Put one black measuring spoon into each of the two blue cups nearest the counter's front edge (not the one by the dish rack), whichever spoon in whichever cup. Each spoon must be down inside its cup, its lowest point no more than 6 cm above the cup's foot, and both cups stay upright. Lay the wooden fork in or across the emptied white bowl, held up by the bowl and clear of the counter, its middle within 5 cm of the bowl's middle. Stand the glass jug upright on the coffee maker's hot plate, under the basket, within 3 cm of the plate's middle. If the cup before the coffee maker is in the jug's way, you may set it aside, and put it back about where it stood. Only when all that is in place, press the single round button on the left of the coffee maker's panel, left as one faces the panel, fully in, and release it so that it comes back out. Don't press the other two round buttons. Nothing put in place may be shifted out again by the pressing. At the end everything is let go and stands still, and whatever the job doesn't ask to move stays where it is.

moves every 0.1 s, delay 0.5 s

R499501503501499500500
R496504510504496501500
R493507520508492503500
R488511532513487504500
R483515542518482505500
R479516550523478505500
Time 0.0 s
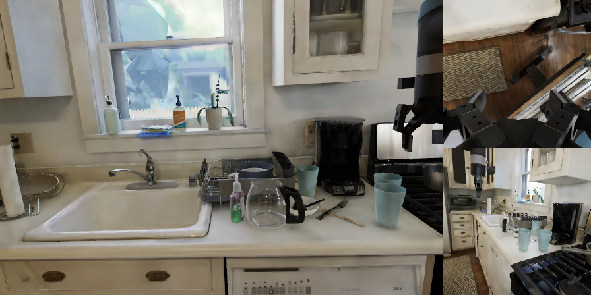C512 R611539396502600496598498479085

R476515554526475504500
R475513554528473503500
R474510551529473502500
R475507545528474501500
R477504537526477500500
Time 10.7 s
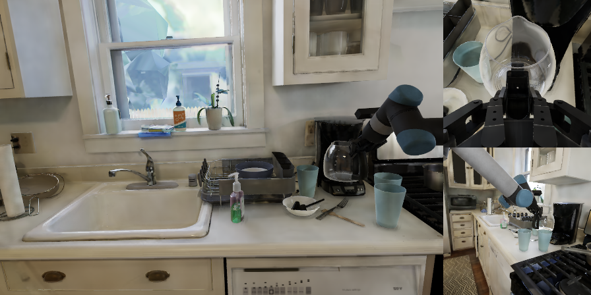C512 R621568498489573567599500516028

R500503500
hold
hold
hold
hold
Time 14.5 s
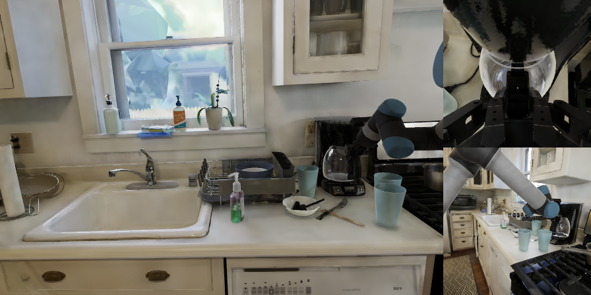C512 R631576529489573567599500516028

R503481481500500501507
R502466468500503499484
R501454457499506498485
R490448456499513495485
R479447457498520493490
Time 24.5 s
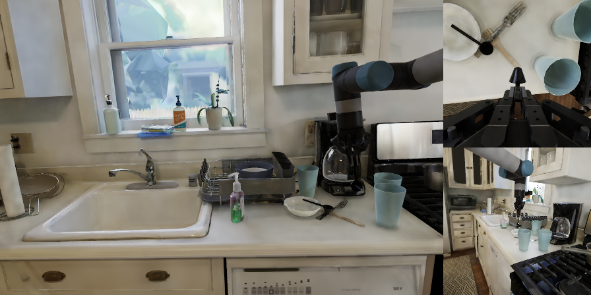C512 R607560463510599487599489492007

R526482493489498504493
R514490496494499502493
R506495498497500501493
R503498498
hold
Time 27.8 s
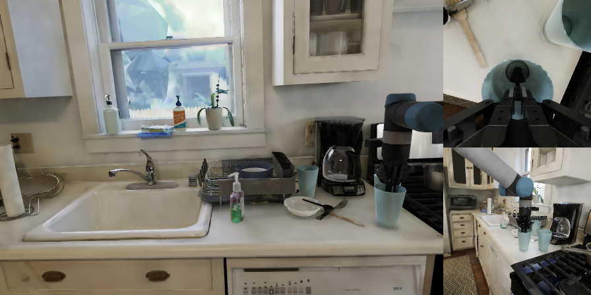C512 R631588457500600501597500525007

hold
hold
hold
R500500500500500500514
R500500500500500500510
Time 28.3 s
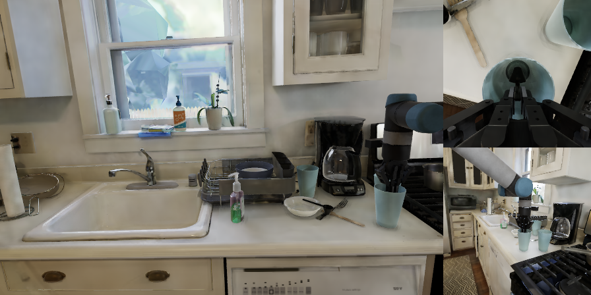C512 R631587457500600502597500526007

R500500500500500500510
R500500500500500500510
R500487500500500500506
R500474500
R491457506500496498516
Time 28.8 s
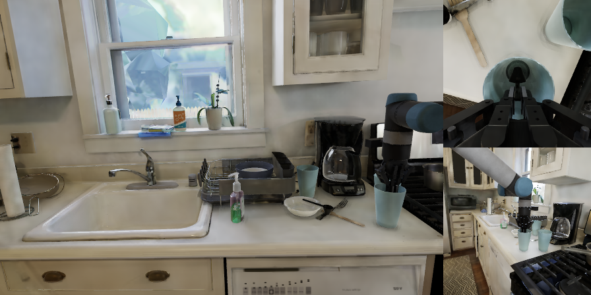C512 R631587457500600502597500526008

R481445512500493497516
R473446516500490496517
R468452519500489495517
R474466515500491496509
R482479510500494497500
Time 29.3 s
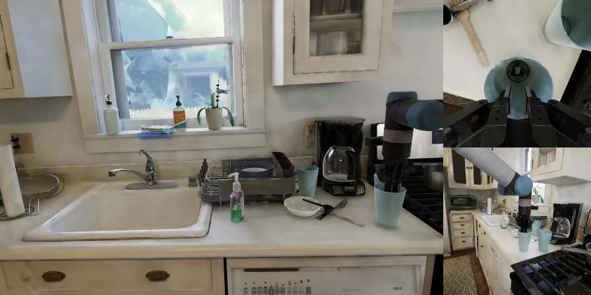C512 R630582457500600501596500526017

R490489506500496498500
R495495503
R498498502
R499500502
hold
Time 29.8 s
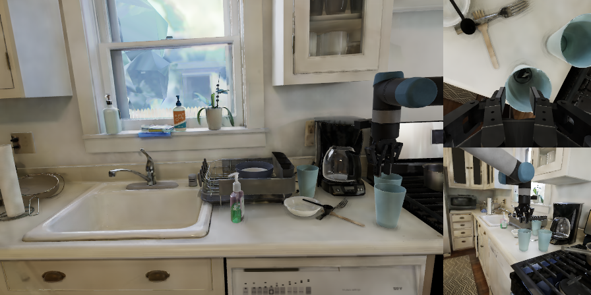C512 R623570462503600502594496535034

hold
hold
hold
hold
hold
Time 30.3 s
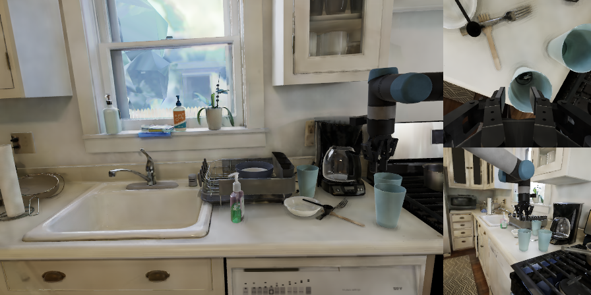C512 R621568462504600502593495537034

hold
R495502505500499499500
R481509519500494497500
R458519539500487495500
R431533558500480492500
R403547570500474489500
R417541557500478491500
R403551555501476489500
R396557548501476489500
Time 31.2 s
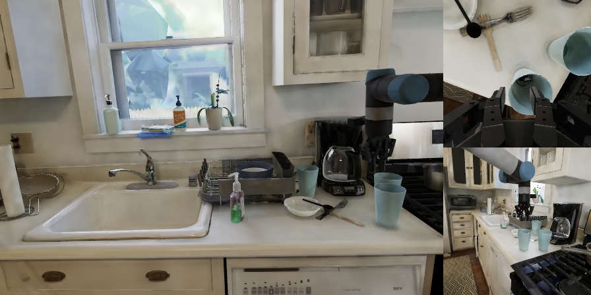C512 R617571467506600502591493541034

R417546535501481492500
R417547529501482492500
R433539520501486494500
R452528513501490496500
R470518508501494497500
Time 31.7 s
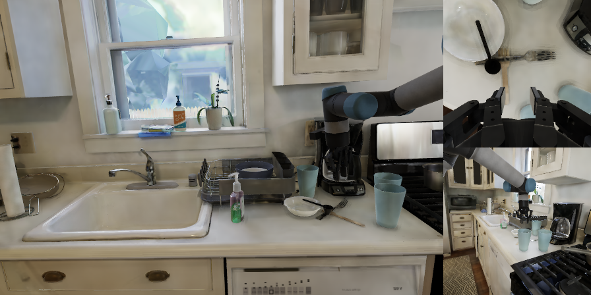C512 R591584485516599505577485562034

R484510504500497499500
R492505502
R496502501
R498501500
hold
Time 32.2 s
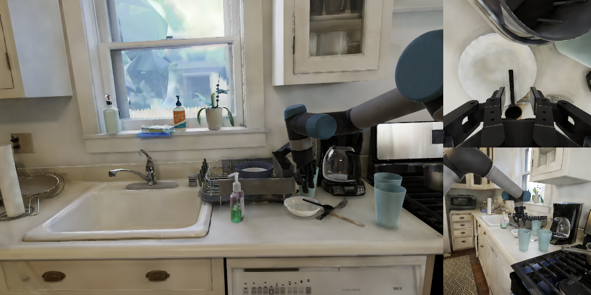C512 R572595491521597508567480571034

hold
hold
hold
R501506500
R503512501
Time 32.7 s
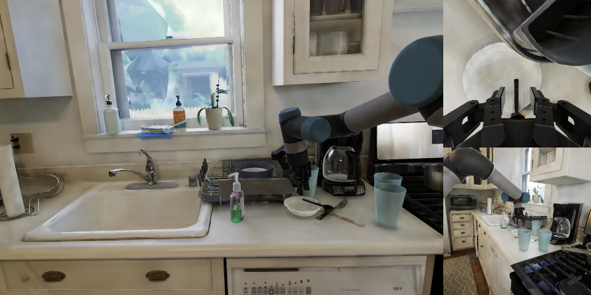C512 R571596491521597508566480572034

R504517501
R505522501
R506524501500499500500
R507525501
R506521501
R506519500
R505517500
R505513500500500499466
R504509500500500499466
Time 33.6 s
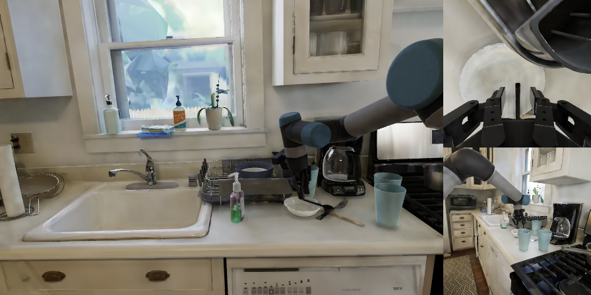C512 R572602492521597508566480572034

R503506500500501499466
R503503500
R503502500500501500475
R502501500500500500491
R502487500500500500493
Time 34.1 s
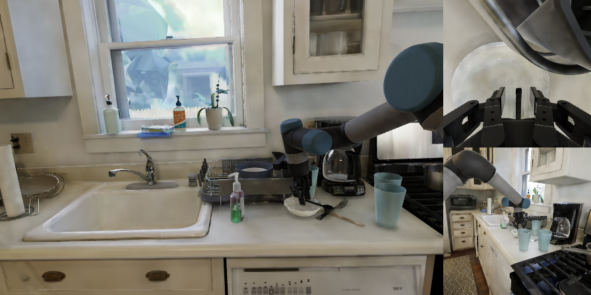C512 R572606492521597508566480573034

R501472500500500500493
R509453500503501504493
R516436501507501507493
R531431502512502513493
R544432502517503518493
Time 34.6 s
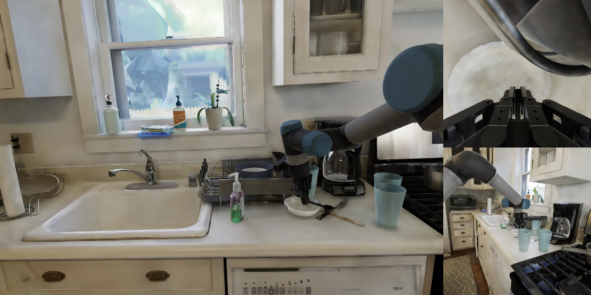C512 R573607492521597508566479572008

R556435502520504522493
R563439502522504524493
R567441502523504525493
R569442501524504525493
R552455500519503519493
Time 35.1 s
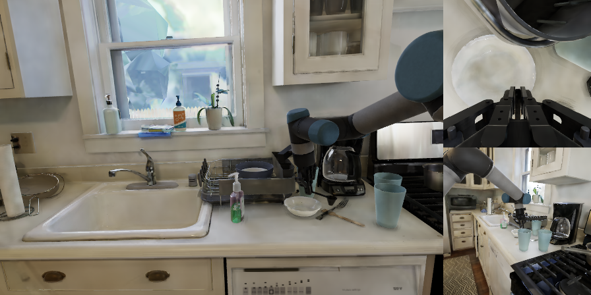C512 R580591492513598515569480570008

R553455500519503519493
R555455500519503520493
R561451501521503522493
R566448501522503524493
R569446501523504524493
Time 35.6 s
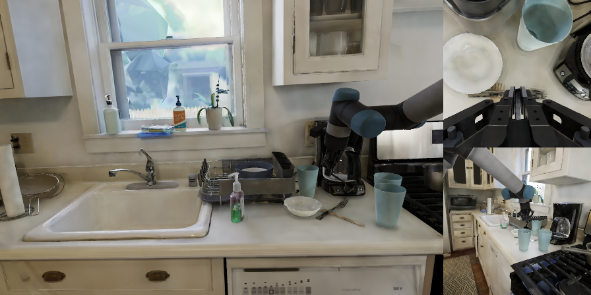C512 R599576492491593536577483562008

R571445500524504525493
R572444500524504525493
R573444500524504525493
R555456499519503519493
R547462499516502516493
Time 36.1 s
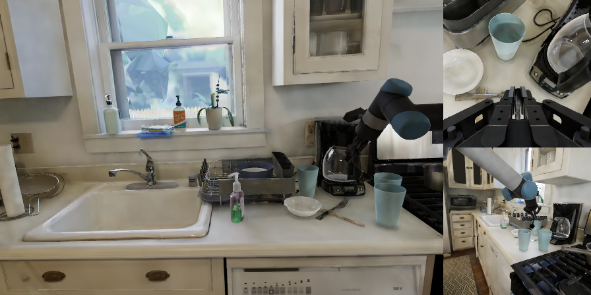C512 R618563493473579555582490556008

R540467498514502514493
R529475499510501510493
R519481499507501506493
R510488499504500503493
R504493499
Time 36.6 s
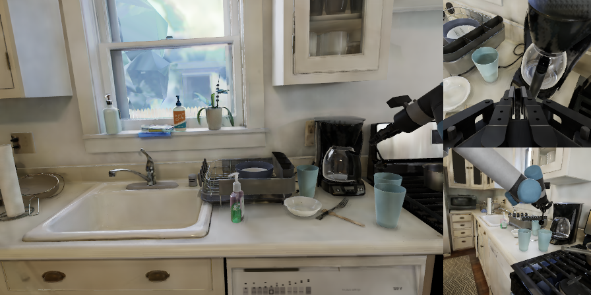C512 R637550493460557571586498551008

R501495499
R500496499
R500496500
R499496500
R499497500
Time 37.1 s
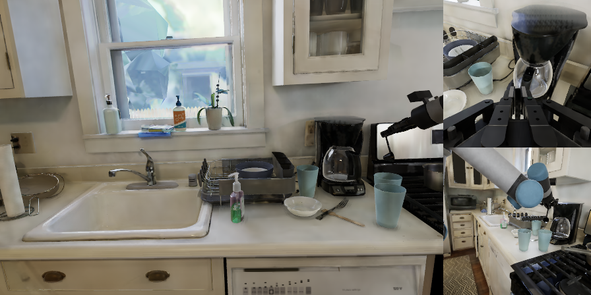C512 R643545493457550575587500550008

R500498500
hold
hold
hold
hold
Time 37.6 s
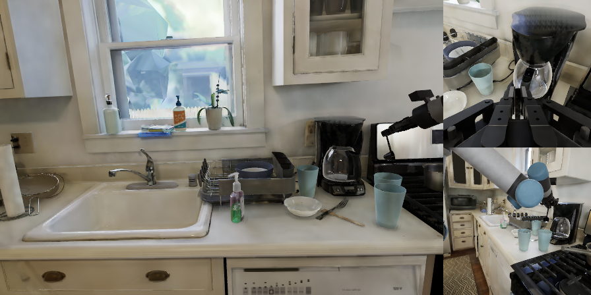C512 R643545493456549575587500550008

hold
R500509502
R502533505
R502564507
R502595505
R499614501
R497615496
R495597492498501500493
R495569492
R496543494
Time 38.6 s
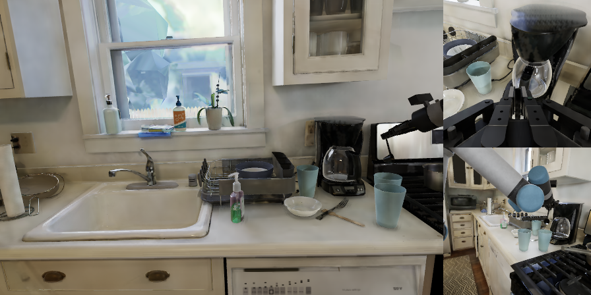C512 R644553494457549576587499550008

R497525496
R498514497
R499509498
R499507498
R499505498
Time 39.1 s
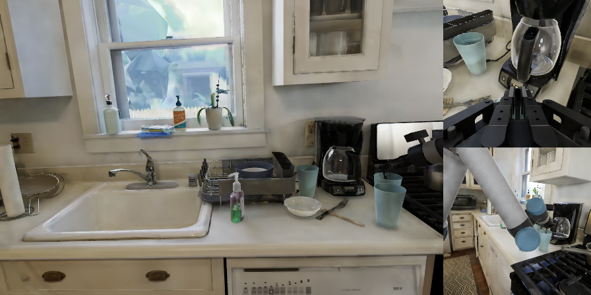C512 R643581494457549576587499550008

R499503499
hold
hold
hold
hold
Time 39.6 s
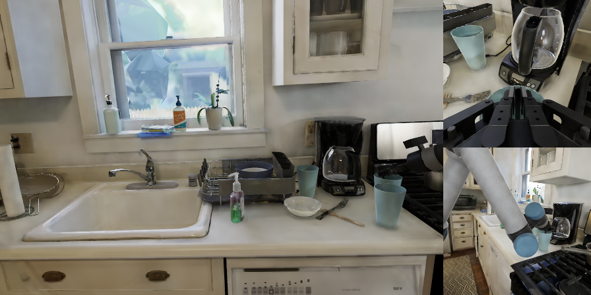C512 R643583493457550575587500549008

R500499500500500500514
R500499500500500500510
R500499500500500500510
R500499500500500500510
R500486500501500500506
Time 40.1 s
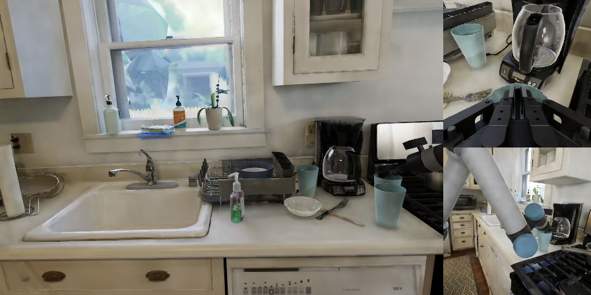C512 R643584493457550575587500549008

R500472500
R492455496497499498508
R484441492494499496508
R470436484490498493509
R457436478486498490509
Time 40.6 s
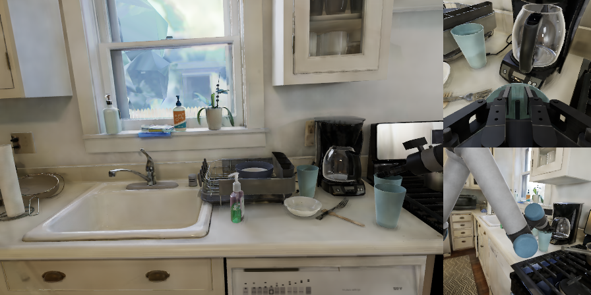C512 R643583493457550575587500549017

R447439472484498489500
R440442468483497488500
R453456474487498490500
R459463476489498492500
R464468479490499493500
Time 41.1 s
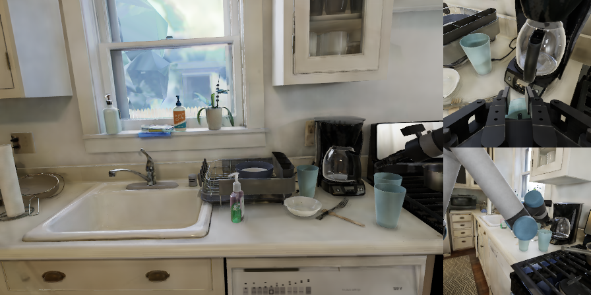C512 R636568490459558570587501550026

R474477485493499495500
R482483490495499496500
R490489495498499498500
R495493498
R498495500
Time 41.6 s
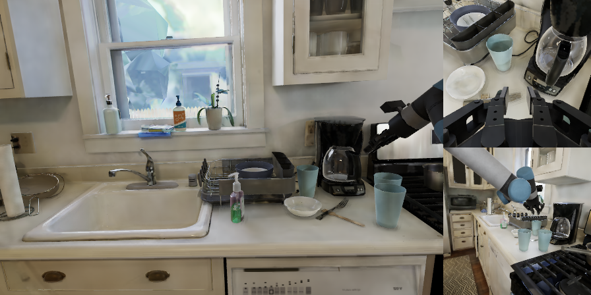C512 R623556483463571561585500552026

R499496500
R500497500
hold
hold
hold
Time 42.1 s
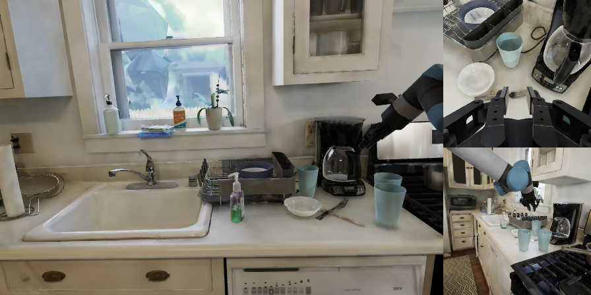C512 R619552480465574557585500553026

hold
hold
R495519501495500498500
R482564501484500493500
R465621494470499485500
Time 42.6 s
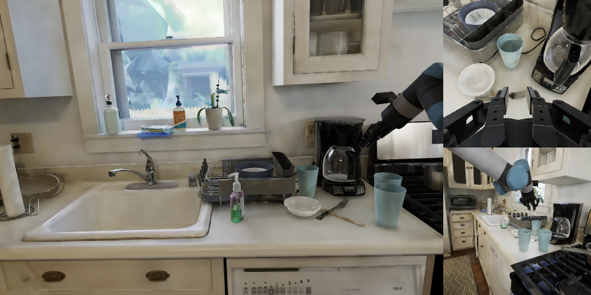C512 R618553480465575557585499553026

R467613493472499486500
R458646479465497479500
R468612480474497484500
R465624469471495479500
R470608468475495481500
R478582474481496485500
R486554481487497490500
R492531489493498494500
